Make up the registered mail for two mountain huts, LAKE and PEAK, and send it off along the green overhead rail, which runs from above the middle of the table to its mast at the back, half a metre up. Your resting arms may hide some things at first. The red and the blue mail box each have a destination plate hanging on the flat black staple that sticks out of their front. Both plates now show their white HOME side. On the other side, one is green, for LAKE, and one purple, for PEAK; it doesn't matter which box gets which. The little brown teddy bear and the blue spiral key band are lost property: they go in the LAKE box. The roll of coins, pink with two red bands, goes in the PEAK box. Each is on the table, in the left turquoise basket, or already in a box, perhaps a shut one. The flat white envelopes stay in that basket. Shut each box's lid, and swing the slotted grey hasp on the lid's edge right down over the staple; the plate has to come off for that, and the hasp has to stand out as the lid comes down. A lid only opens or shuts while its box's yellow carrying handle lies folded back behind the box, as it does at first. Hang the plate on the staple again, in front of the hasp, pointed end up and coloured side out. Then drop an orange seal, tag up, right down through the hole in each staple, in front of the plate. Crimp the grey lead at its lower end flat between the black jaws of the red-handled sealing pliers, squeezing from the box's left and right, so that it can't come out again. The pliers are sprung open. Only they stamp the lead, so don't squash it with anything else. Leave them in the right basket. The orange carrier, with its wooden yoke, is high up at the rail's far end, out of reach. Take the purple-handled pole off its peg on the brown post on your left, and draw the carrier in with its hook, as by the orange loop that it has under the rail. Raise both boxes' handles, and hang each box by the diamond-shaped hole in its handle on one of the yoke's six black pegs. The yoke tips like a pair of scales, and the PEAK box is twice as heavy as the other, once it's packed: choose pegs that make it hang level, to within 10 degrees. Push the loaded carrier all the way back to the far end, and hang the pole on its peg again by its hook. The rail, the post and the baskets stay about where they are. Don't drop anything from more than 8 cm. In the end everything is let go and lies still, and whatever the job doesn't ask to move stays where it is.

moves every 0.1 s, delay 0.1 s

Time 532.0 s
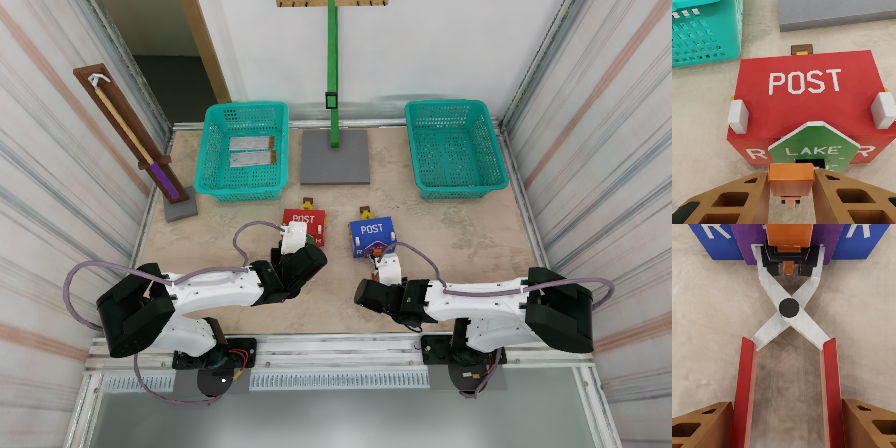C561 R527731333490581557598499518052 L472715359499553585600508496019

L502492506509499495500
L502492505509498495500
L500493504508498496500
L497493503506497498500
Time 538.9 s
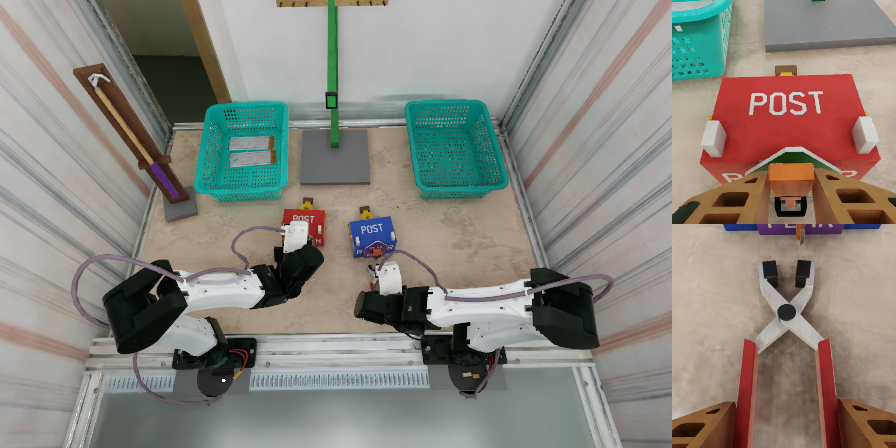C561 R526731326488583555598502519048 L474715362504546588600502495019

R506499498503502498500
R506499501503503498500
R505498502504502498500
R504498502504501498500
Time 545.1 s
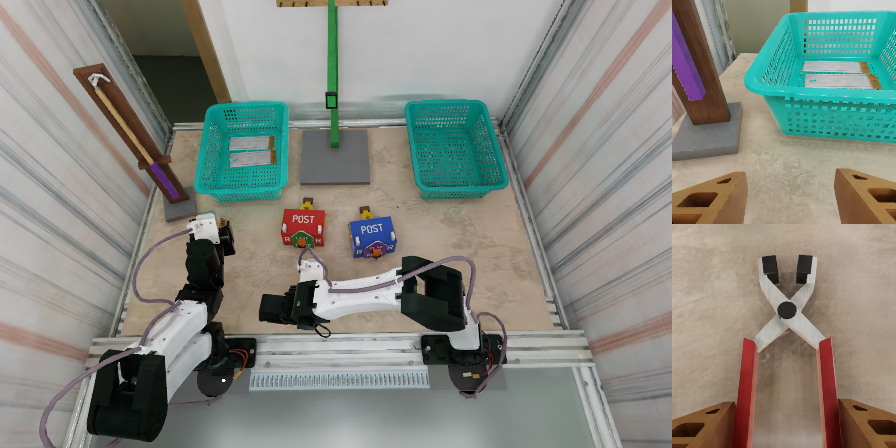C561 R479728328499583556600500502048 L414706370477524594597504523042

R491497513501504498500 L483467517516506502500
R488498516501504499500 L472461519518503502500
R490498514501503499500 L483461517517504502500
R492498517501503499500 L485455520519505503500
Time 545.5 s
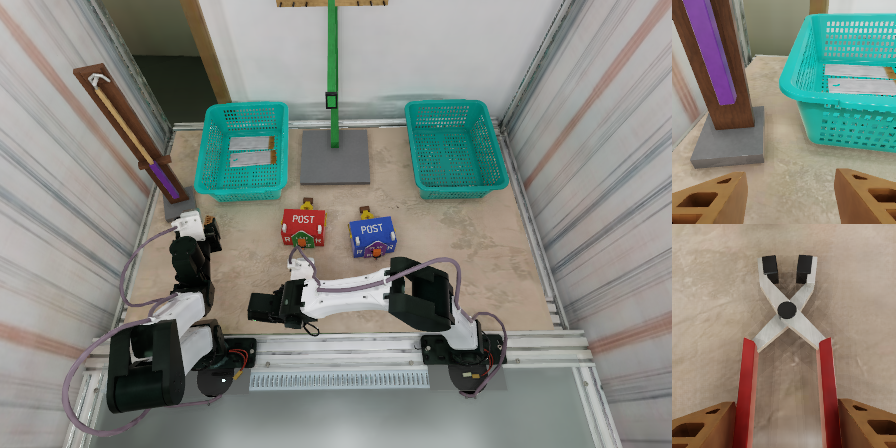C561 R475729329500583556600500501048 L404708372474523594597503526042

R492498519 L480449523521505504500
R490498520 L471448524521503505500
R492498517 L480451520520504506500
R496498513 L486451518519505506500
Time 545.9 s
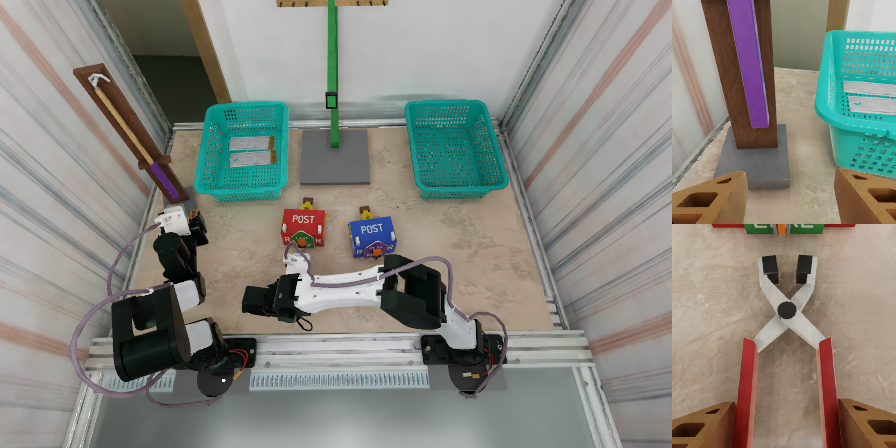C561 R472729333501583556600500498048 L395704376472516595596500528042

R499498510 L489454517518504506500
R500498509 L487457516517503506500
R499498509 L488461514515503506500
R499498509 L491464511514503505500
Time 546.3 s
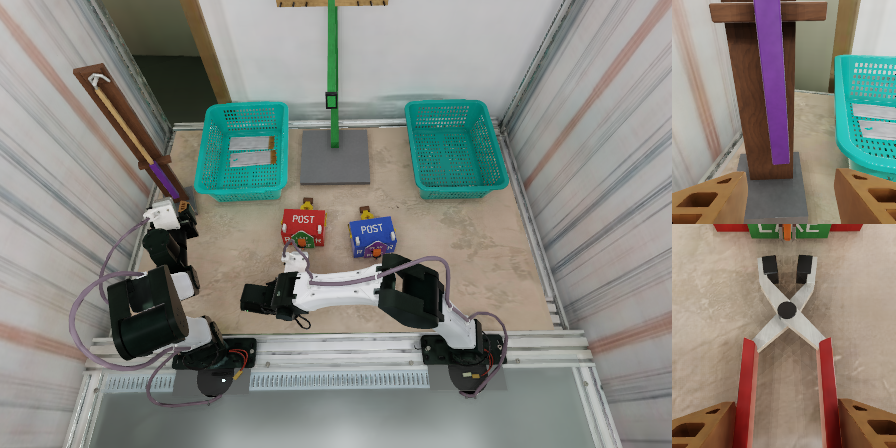C561 R472729333501583556600500499048 L390700379472509595596500528042

R499497509 L493464510514503505500
R500498507 L495466510513503505500
R501498505 L495468510512503504500
R501499502 L494468509512502504500
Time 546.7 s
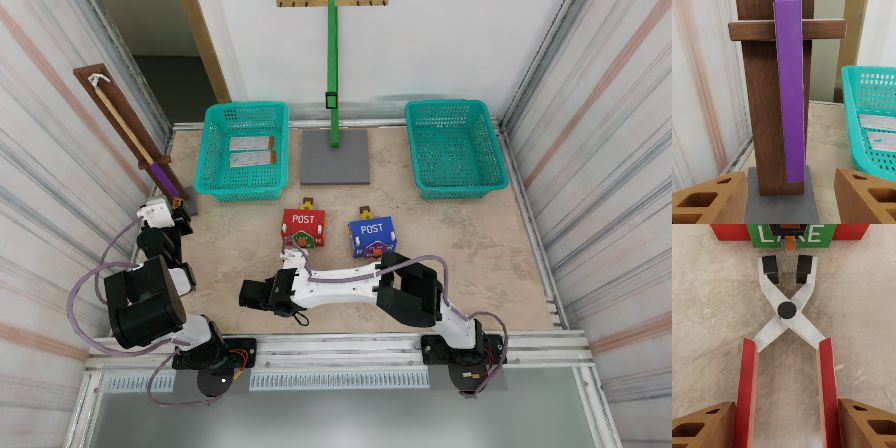C561 R472729335502583556600499498048 L387698381471506596596500529042

L494469509511502504500
L496471508511502503500
L499472507510503503500
L501473506510503503500
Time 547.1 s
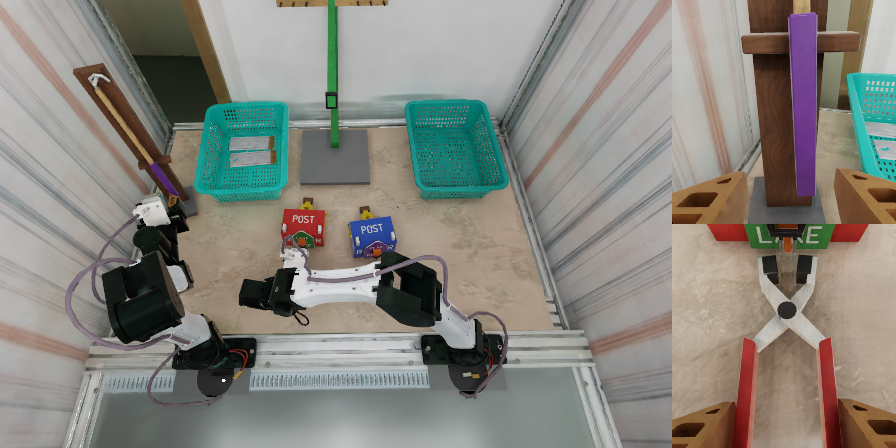C561 R472729335502583556600498498048 L385697381471504596596500529042

L501474506509503503500
L501474506509503503500
L501474506509503503500
L501478505508502503500
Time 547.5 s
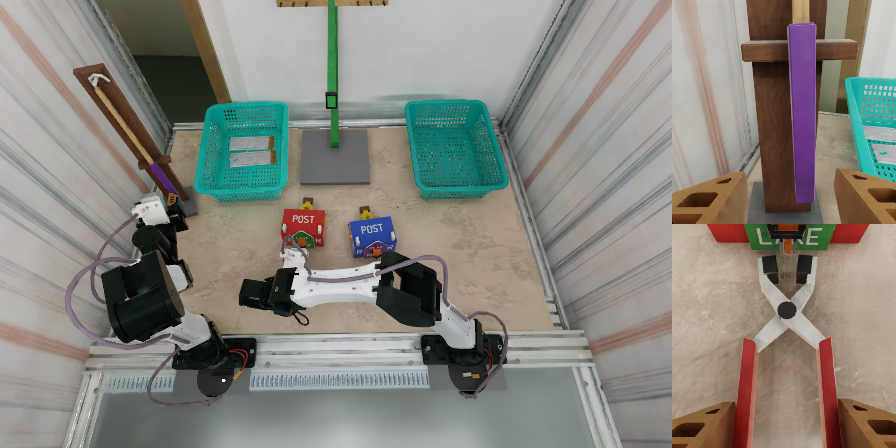C561 R472728335502583556600498498048 L385693383472499596596500528042

L502485502505501502500
L501494501
L501498500
hold
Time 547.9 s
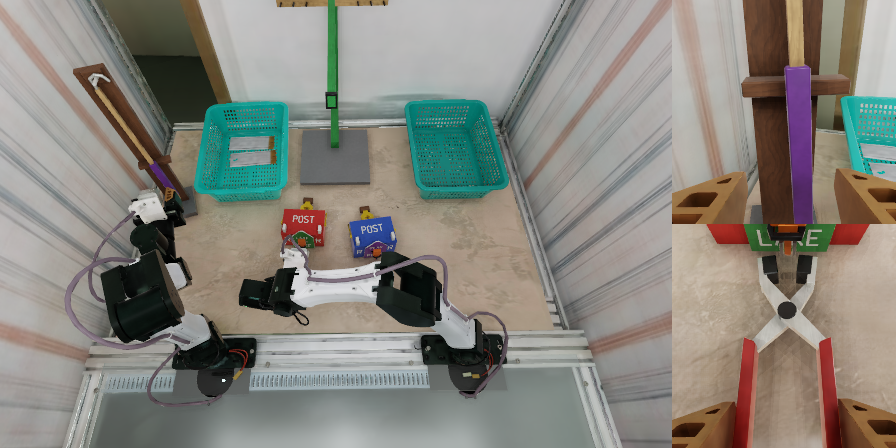C561 R472728335502583556600498498048 L385691383473495596596500527042

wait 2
R500501503 L500499510
R500502506 L500498519
R500502509 L498500524
R500502510 L498506523
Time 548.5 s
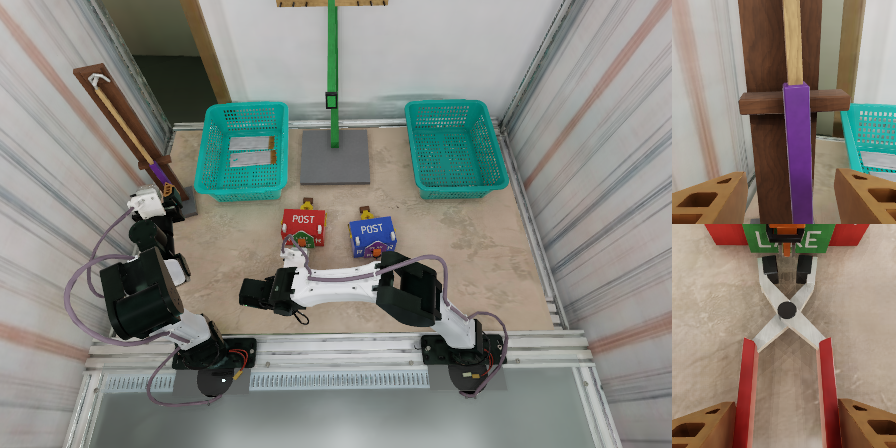C561 R473729337503583556600498498048 L385688388475493597597501525042

R499502508 L497509515498497499500
R497502507 L495508512498497499500
R496502507 L495507510498497499500
R496502508 L495504510499497500500
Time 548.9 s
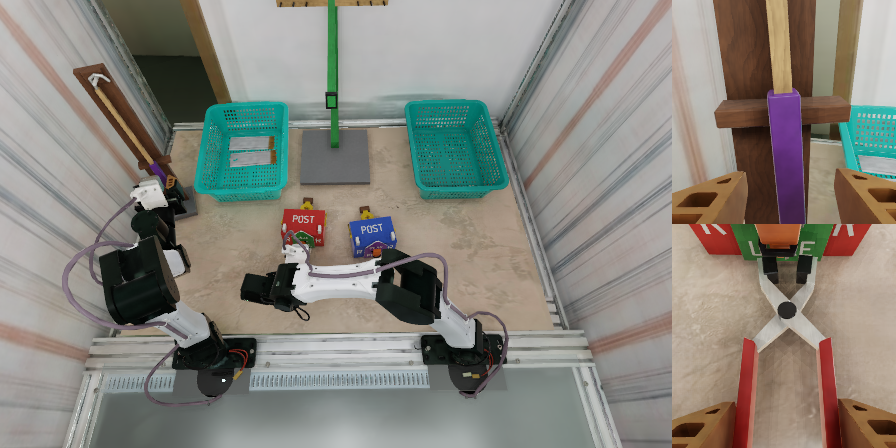C561 R473729338504583556600496498048 L384689392475494597597501525042

R496501507 L496506507498497500500
R496501506 L497508507498497499500
R495501504500500503500 L496508508498497499500
R495501503500500503500 L496508510498498499500
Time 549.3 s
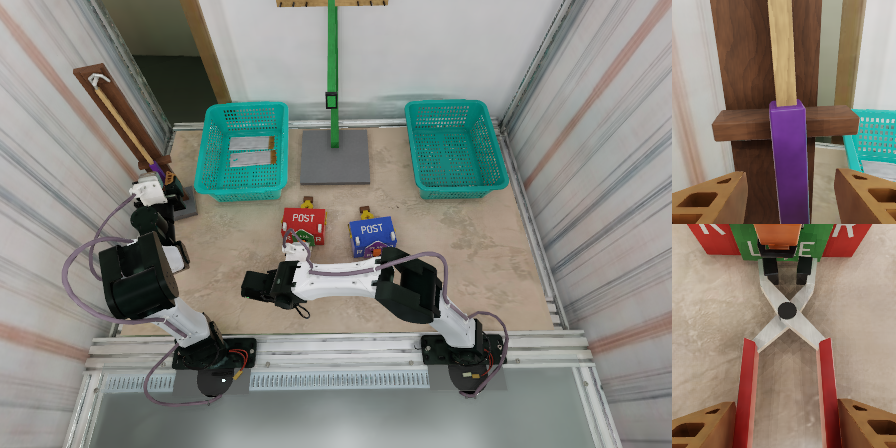C561 R474729339504583556600496498048 L383688395475493597597500525042

R495501503500500503500 L496507509498498500500
R495501503500500503500 L497507505498498500500
R496501502 L498507503498498499500
R497501501 L499508501497498499500
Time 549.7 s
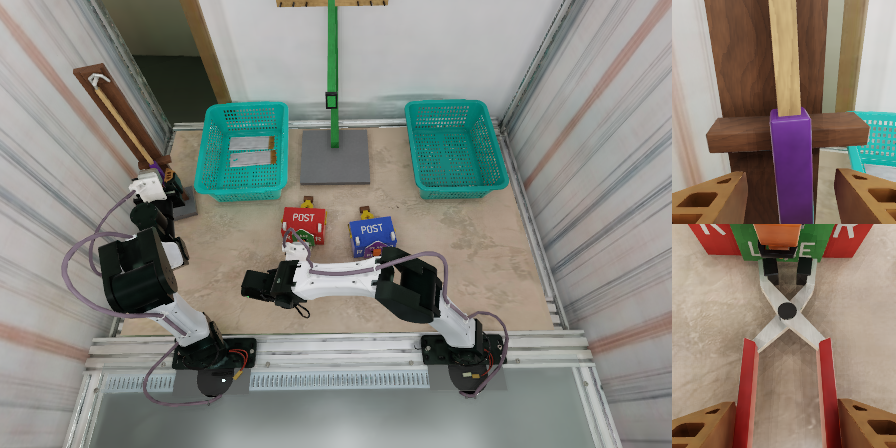C561 R473729340504582556600497498048 L383688396475493596597501525042

L499508501497498499500
L499508501497498499500
L499508501497498499500
R501501499 L499508501497498499500
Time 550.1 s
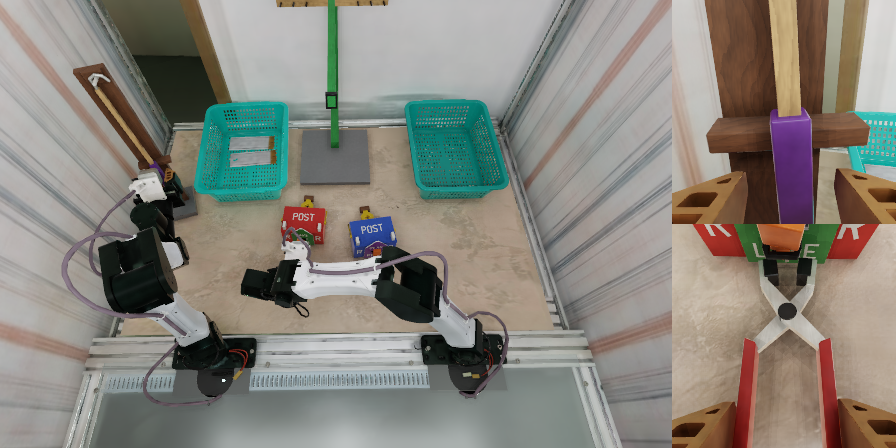C561 R472729340503582557600498498048 L383688396474493596597501526042

R502502499 L499508501497498499500
R501501499 L499508501
R502501499 L499506501
R502502499 L499505500
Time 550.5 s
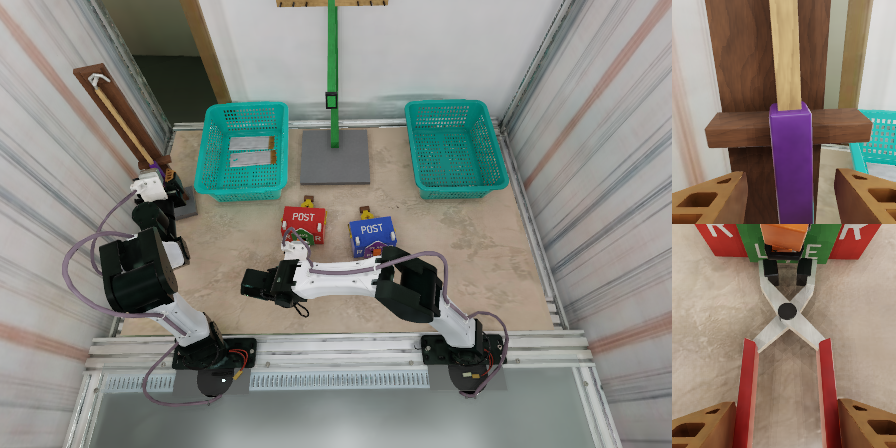C561 R472729340502582557600499498048 L382690396472495596596500528042

R502502499 L500502500
R502501499
R502501499
R502501499
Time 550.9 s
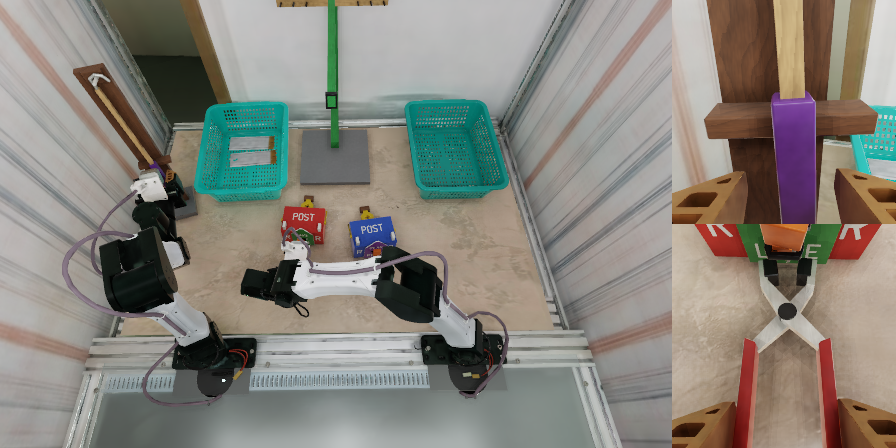C561 R472729340502582557600498498048 L382690396472496596596500528042

hold
hold
hold
hold
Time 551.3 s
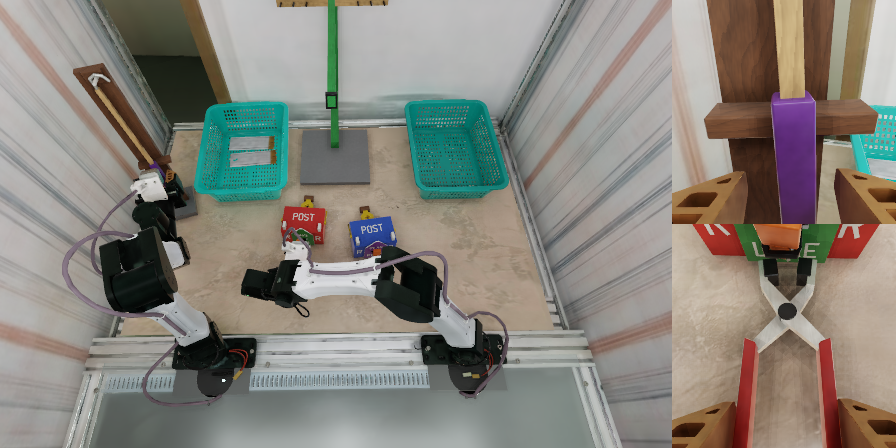C561 R472729340503582557600498498048 L382690396472496596596500528042

hold
R499500498 L501500501
R499500497 L502500503
R498499496 L501500503501500501460
R498499495 L500500502501500501460
R498499494 L499498500501500501481
R498499494 L500500500500500501485
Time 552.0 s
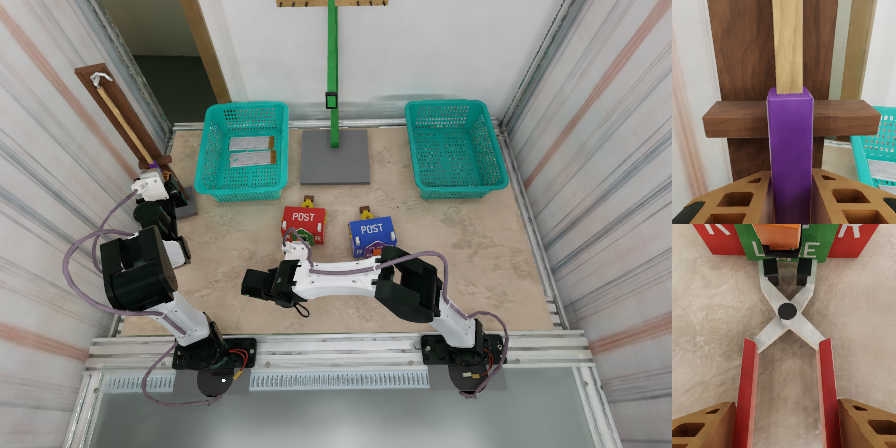C561 R472729340503582557600498498048 L382690397471496596596499529016

R498499495 L501500501500501502485
R498500495 L502500501500501502485
R498500495 L502500501
R498499495
R498499495
R498499495
R498499496
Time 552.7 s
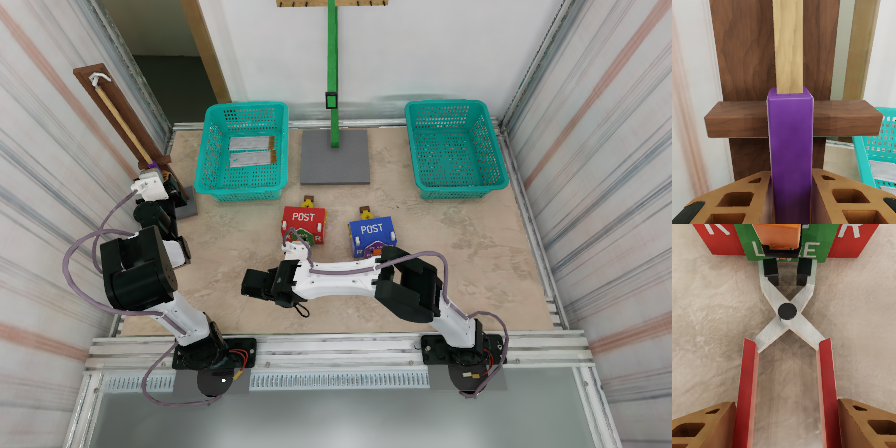C561 R472729340503582557600498498048 L382690397471496596596499529016

R498499496
R499499497
hold
hold
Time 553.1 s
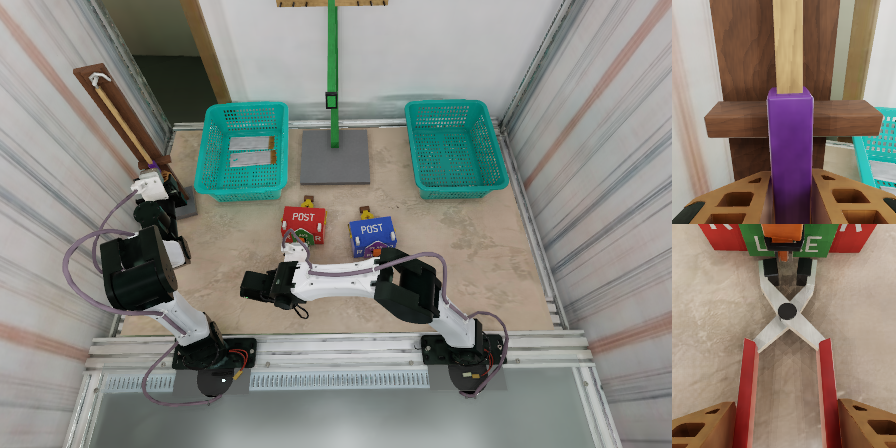C561 R472729339503583556600498498048 L382690397471496596596499529016

hold
hold
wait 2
R498499501 L502494499
R497499502 L503489497
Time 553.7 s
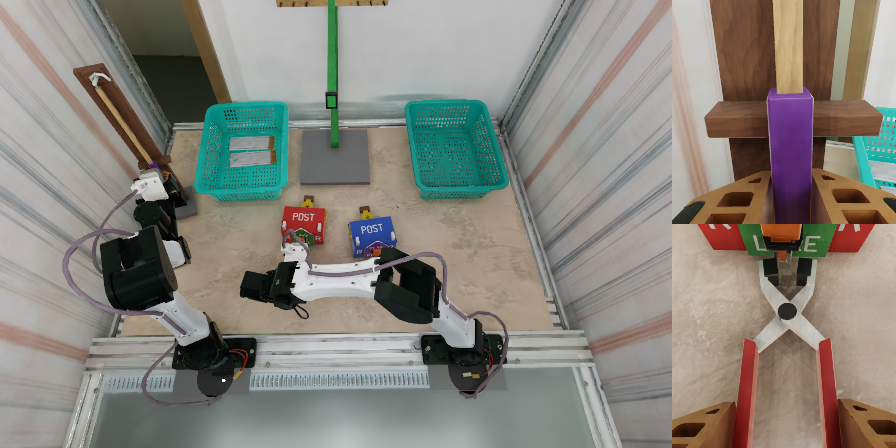C561 R472729339503583556600499498048 L382690397471496596596499529016

R497499502 L505486488
R499501502 L507484481
R501502501 L508484477
R501502501 L507488480
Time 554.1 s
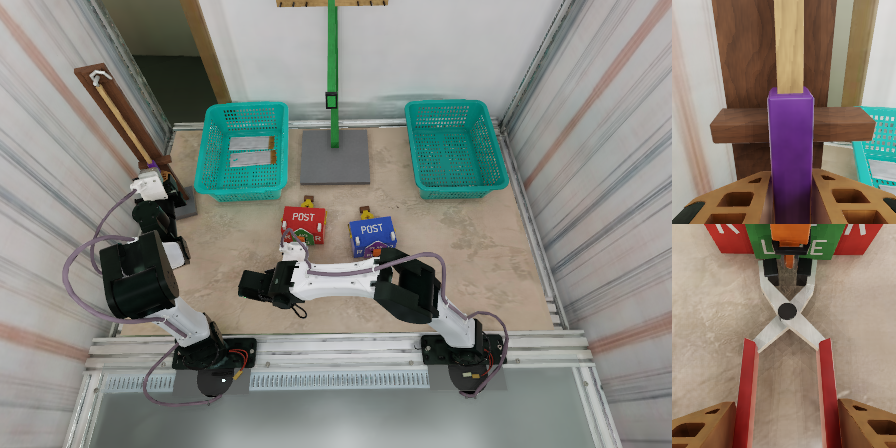C561 R471728339502582557600499498048 L383688394471497596596500529015

R501501502 L507490482
R501501502 L506492483
L507491482
L507490482502502500490
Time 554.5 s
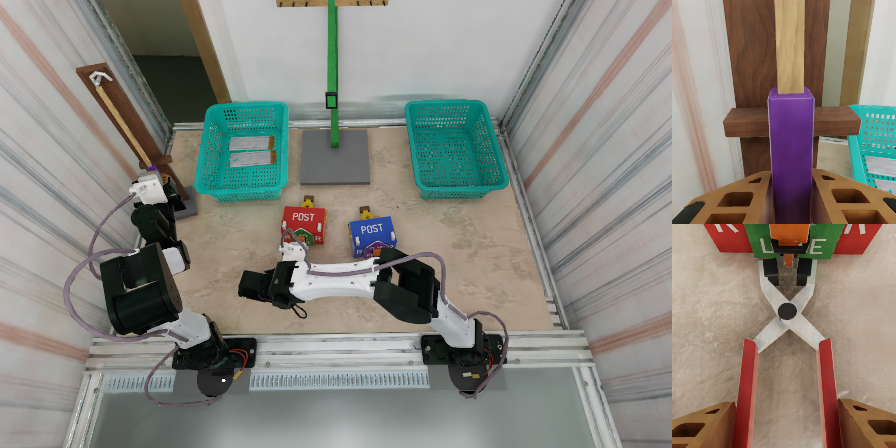C561 R471729339502583556600499498048 L384687391471498596596501529015

L507490483502502500490
L506490483503502500490
L507490484503502500490
L506491486502502500490
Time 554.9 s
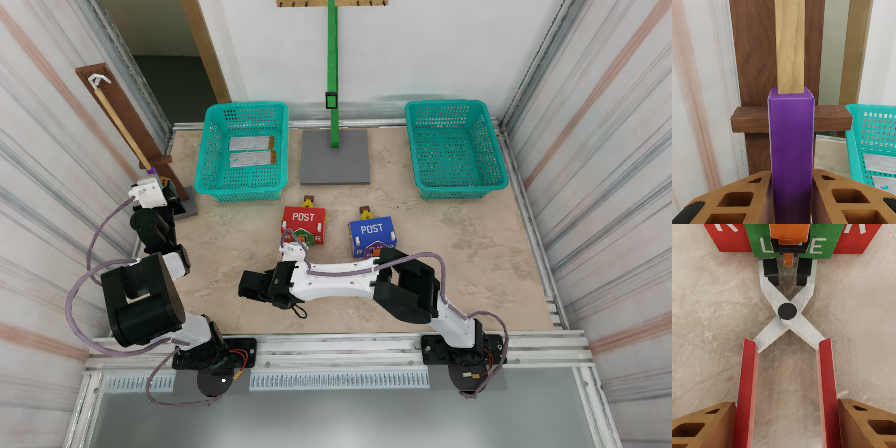C561 R471729339502583556600499498048 L386685388472496596596502528015

L505493488
L502496490
L500499491
L500500491
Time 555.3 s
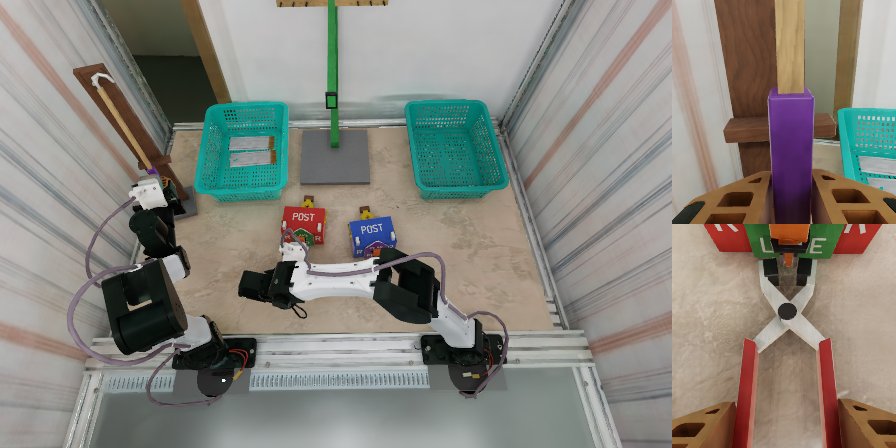C561 R471729339502583556600499498048 L387684388473496596596503527015

L500499491501500497490
L499498492502500497490
L498498495
L499499498
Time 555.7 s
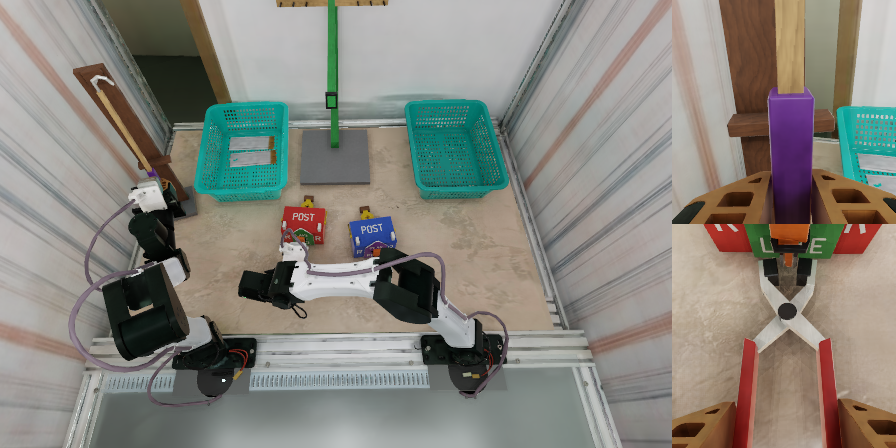C561 R471729339502583556600499498048 L386684385473496596596502527015

hold
L500498500
L500498500
L500498500
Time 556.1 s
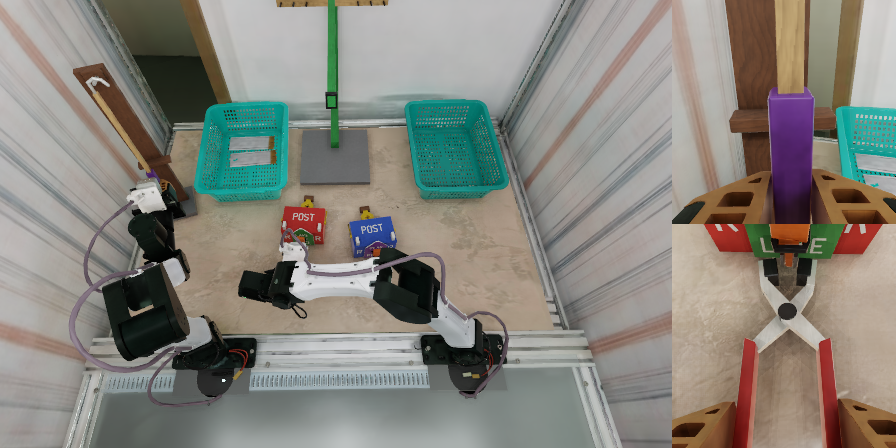C561 R471729339502583556600499498048 L386684385473496596596500527015

L500498500
L500498500
L500498500
L500498500
L500498500
hold
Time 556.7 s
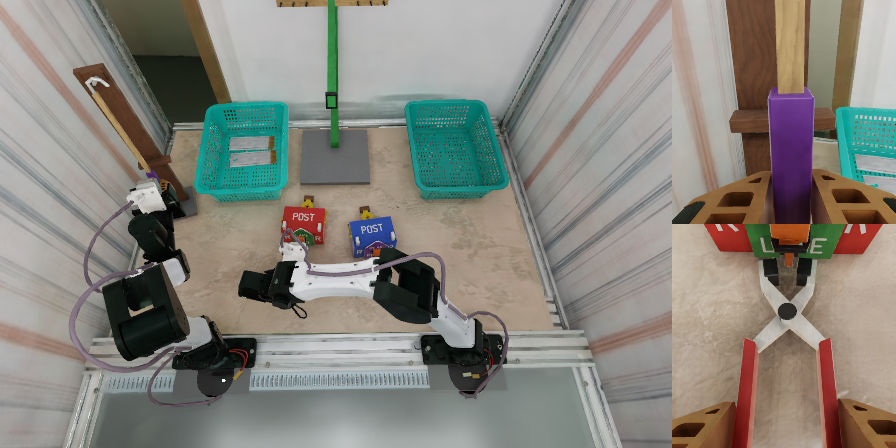C561 R471729339502583556600499498048 L387684385473495596596500527015

hold
hold
hold
hold
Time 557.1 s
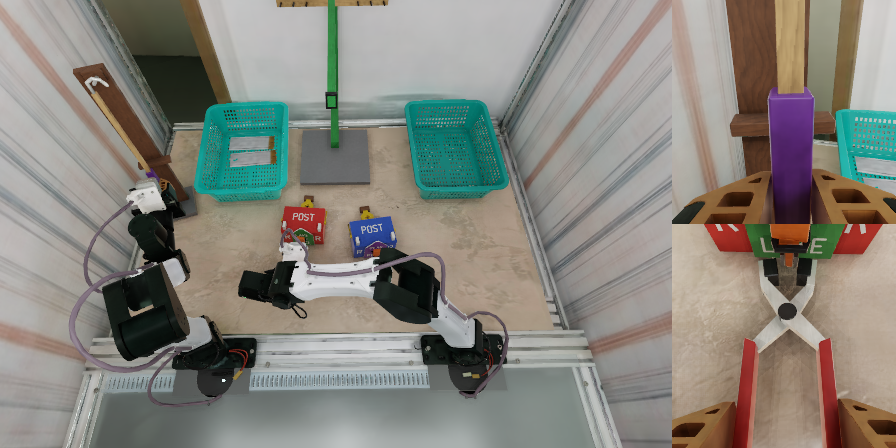C561 R471729339502583556600499498048 L387684385473495596596500527016

hold
R500500501 L513497507496502499490
R500500502 L526493513493505498490
R500500503 L536489519490507497490
R500500503 L528488518491505497490
R500500504 L524491518489503497490
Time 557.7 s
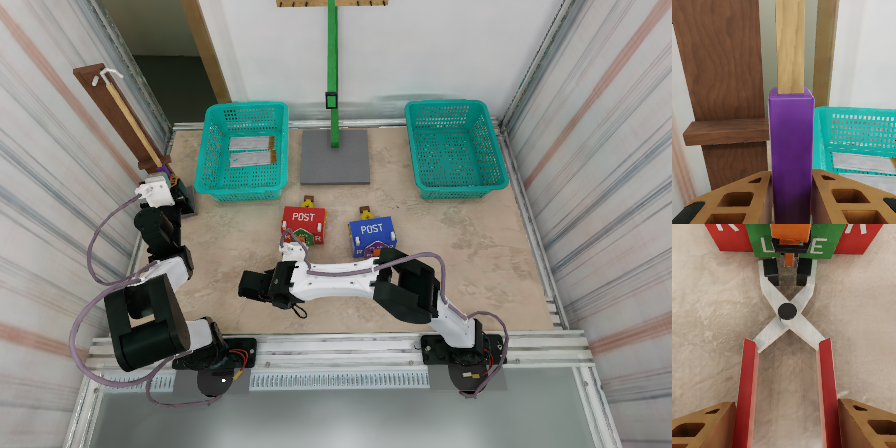C561 R471729339502583556600498498048 L397679389482498598598499518016

R500500505 L525497518486503497490
R500500506 L533495521484505497490
R500500505 L526494516488503498490
R499500505 L525493514488503498490
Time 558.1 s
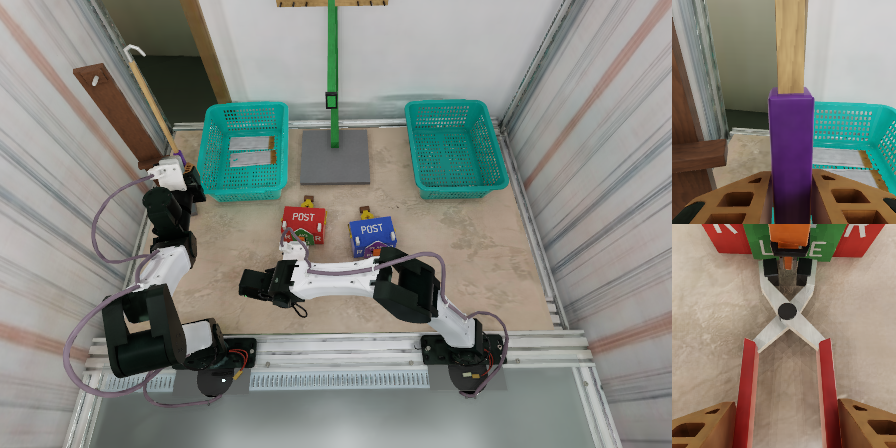C561 R472729340503583556600498498048 L407677396490509599599498510016

R499500505 L527495514486503499490
R499500506 L534490518485505499490
R499500506 L527491515488503499490
R498500505 L527500516486503500490
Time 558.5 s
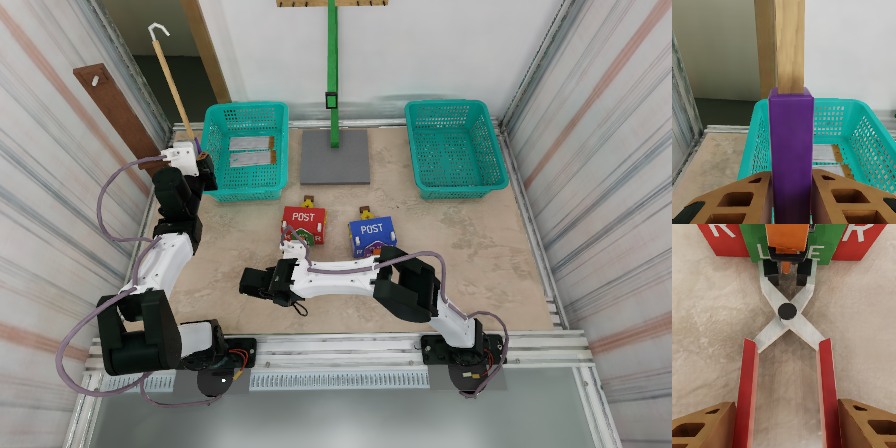C561 R472729341503583556600497498048 L418671400498516599600498503016

R497500503 L529511517483503500490
R497500503 L536511521482505500490
R497500503 L528508515485504500490
R497500502 L528508515486503501490
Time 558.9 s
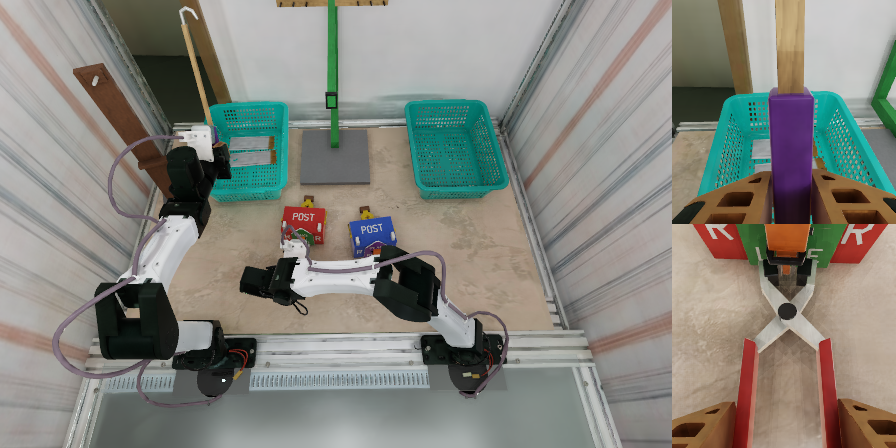C561 R472729341503583556600497499048 L427671406505526596600498496016

R497500502 L530511515485504502490
R498500502 L538512520484505502490
L530511514486504502490
L529511514486504503490
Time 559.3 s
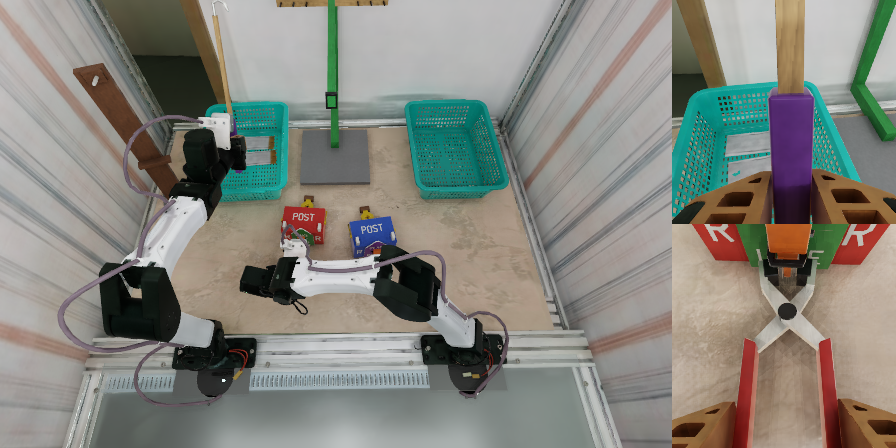C561 R472729342503583556600498498048 L439672412511537592599499488016

L531512514486504503490
L538511518485506504490
L531512513487505504490
L530513512487504505490
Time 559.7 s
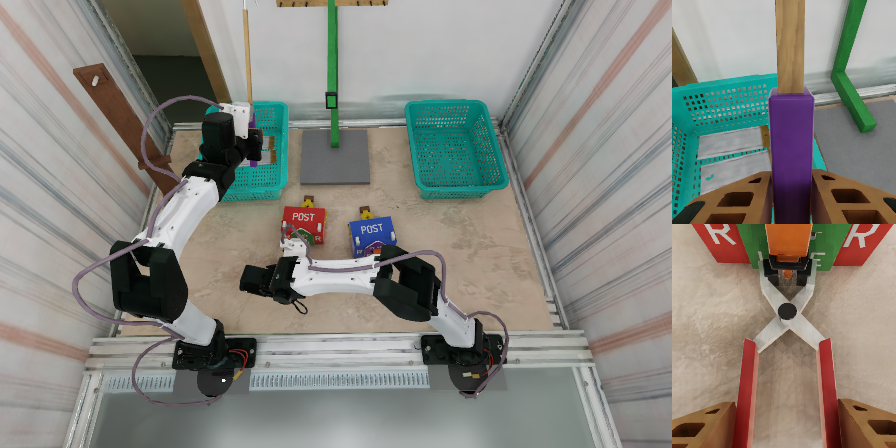C561 R472729342503583556600498498048 L449673418517545588598499481016

L532513512486505506490
L538511516486506506490
L530512510488505506490
L523511507489503506490
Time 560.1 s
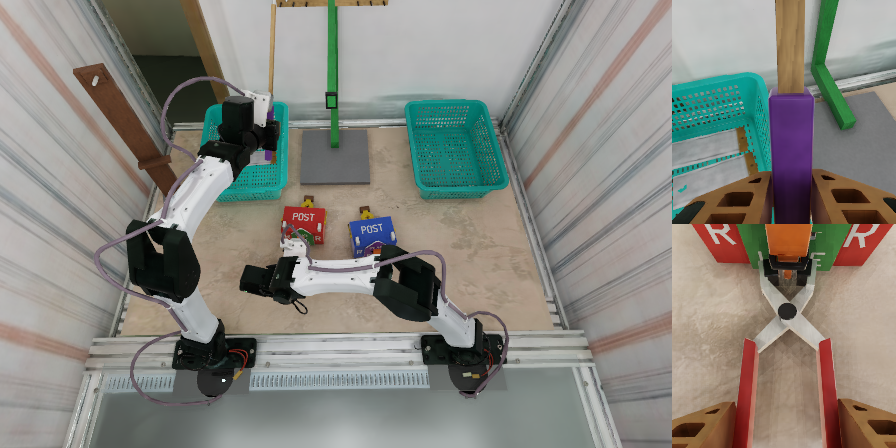C561 R472729342503583556600498498048 L459673423521551583597499476016

L519509505490501505490
L519505508491500505490
L516506504492500505490
L513508502492499504490
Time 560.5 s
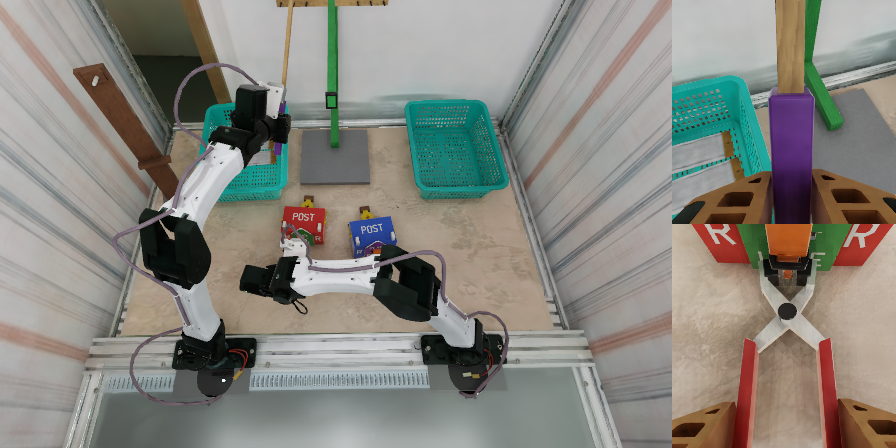C561 R472729342503583556600498498048 L465672426522555580596500473016

L510510501493499504490
L509509503493498504490
L510508503494498504490
L510507502494498503490
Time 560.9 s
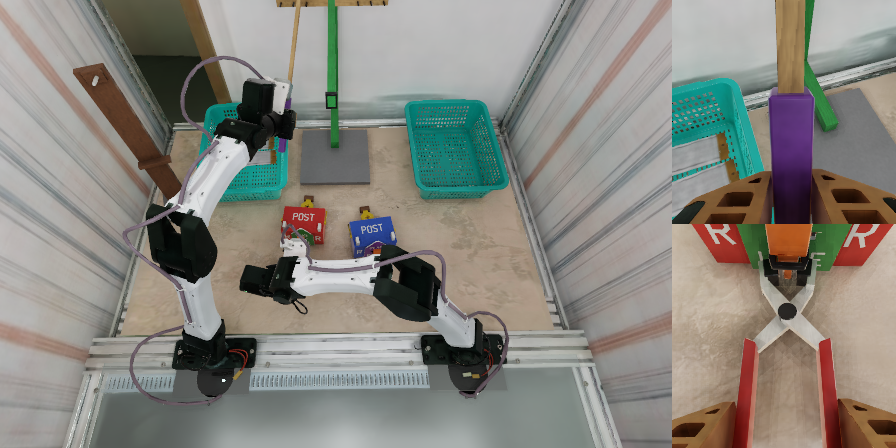C561 R472729342503583556600498498048 L467671428522557579596501473016

L510507501494498503490
L509508502494498503490
L507509501495498503490
L505511499495499503490
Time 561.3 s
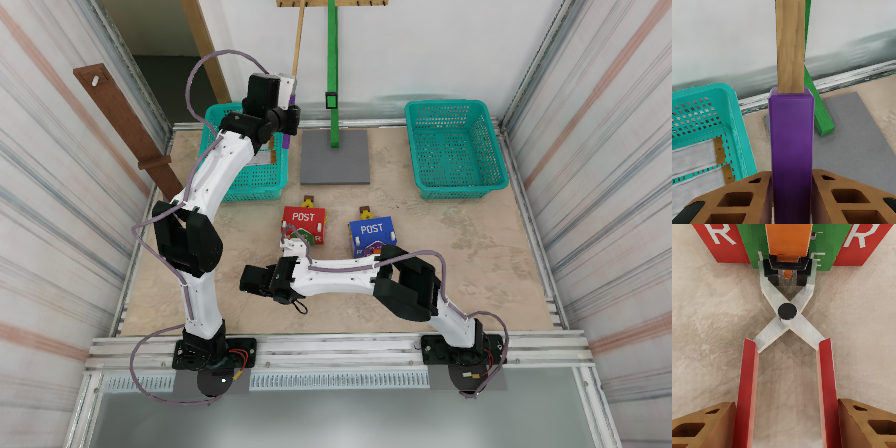C561 R472729342503583556600498498048 L469670429522557579596501473016

L503512497495499503490
L503511498495499503490
L503511498495499503490
L503510498495499503490
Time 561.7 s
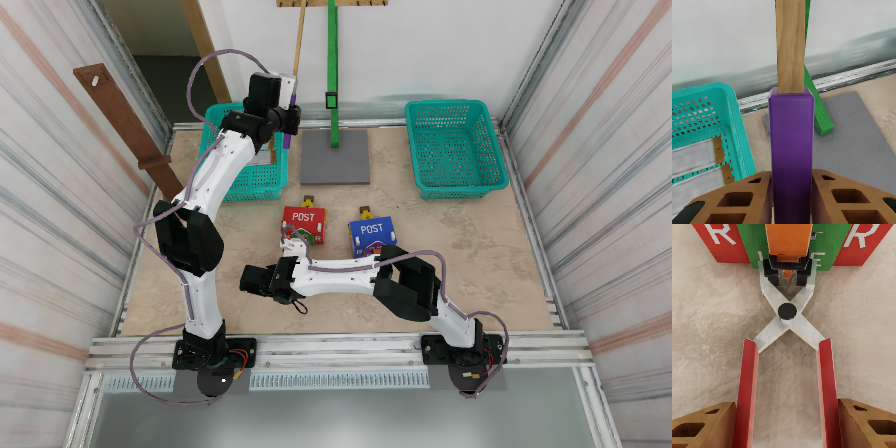C561 R472729342503583556600498498048 L470671429521559578596501473016

L503509498496499502490
L501507498497499502490
L500503499
hold
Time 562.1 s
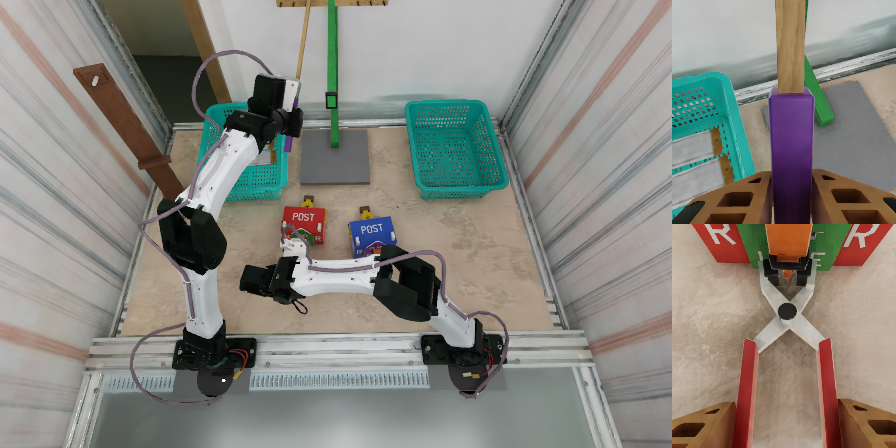C561 R472729342503583556600498498048 L470673428519562576596502474016

L499498501
hold
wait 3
R500500501
R500500501500500500460
